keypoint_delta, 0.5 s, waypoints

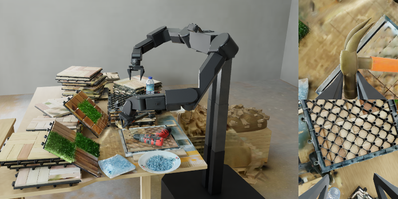R -99 629 2160, -6 91 -41, -99 0 14, 72. L -141 754 1633, -30 93 23, 58 -1 81, 21. Camera 878, 0 34 94, 100 0 0

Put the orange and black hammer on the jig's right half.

R500500500504501499495501501 L505511529517501499531500543
